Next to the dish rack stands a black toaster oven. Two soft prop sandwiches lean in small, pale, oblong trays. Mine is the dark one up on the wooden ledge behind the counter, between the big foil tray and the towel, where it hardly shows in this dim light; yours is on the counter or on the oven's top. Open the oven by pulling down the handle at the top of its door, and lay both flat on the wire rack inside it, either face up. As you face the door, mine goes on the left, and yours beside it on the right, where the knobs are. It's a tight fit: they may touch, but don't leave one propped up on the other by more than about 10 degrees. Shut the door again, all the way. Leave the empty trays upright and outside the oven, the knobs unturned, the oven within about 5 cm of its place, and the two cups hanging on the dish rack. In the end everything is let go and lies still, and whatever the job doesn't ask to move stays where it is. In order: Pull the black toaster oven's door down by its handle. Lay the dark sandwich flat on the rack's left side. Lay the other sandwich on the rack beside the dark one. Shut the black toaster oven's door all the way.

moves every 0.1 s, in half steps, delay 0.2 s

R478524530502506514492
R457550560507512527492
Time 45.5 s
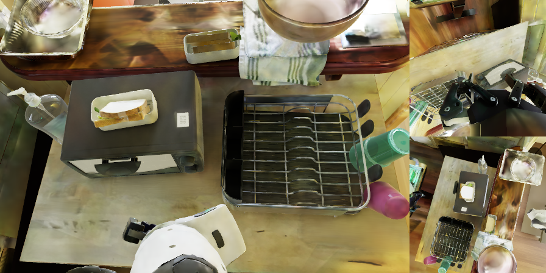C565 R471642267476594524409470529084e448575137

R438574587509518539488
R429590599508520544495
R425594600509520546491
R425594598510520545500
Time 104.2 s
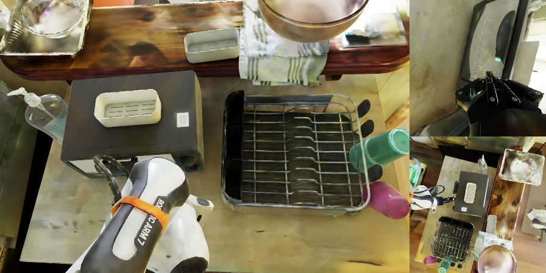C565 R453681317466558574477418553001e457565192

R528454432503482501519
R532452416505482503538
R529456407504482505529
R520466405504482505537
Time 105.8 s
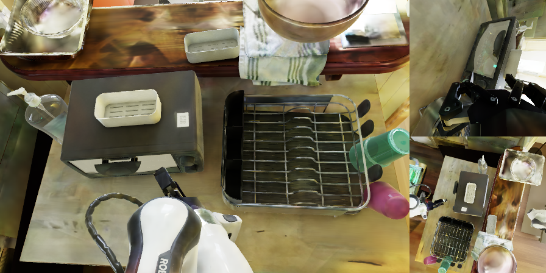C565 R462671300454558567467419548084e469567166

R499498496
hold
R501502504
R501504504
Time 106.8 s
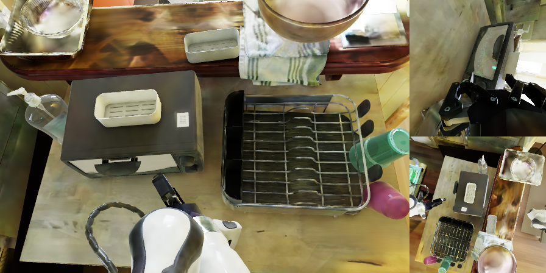C565 R461670298452557567468417546084e471568163

R501502504
R502500506
R502498506
R502498506
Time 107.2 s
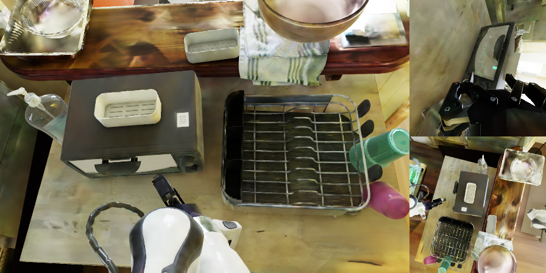C565 R461671298452557567467418546084e470568163

R501498504
hold
hold
hold
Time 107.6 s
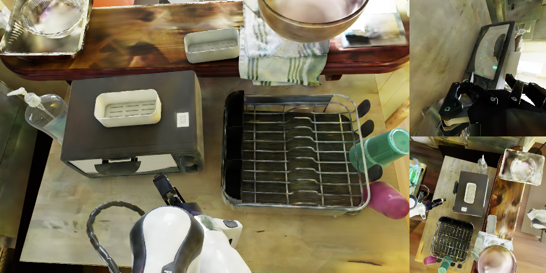C565 R461671298452557567467418547084e470568164

hold
hold
hold
hold
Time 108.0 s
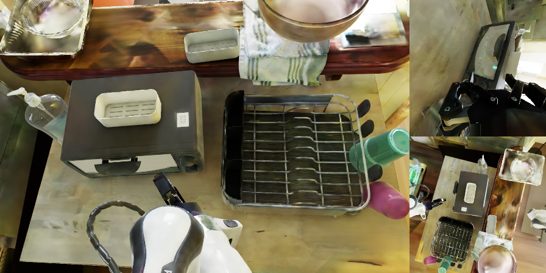C565 R461671298452557567467418547084e470568164

hold
hold
hold
hold
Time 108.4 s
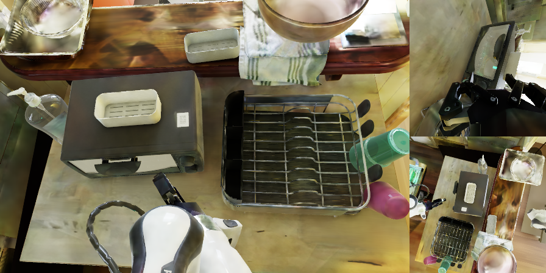C565 R461671298452557567467418546084e470568164

hold
hold
hold
hold
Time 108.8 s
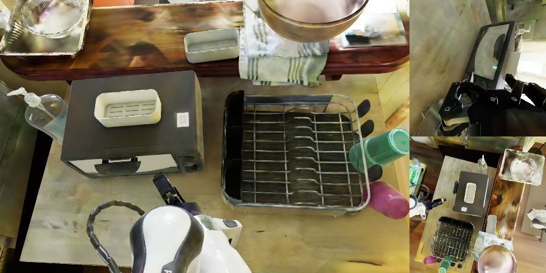C565 R461671298452557567467418547084e470568164

done
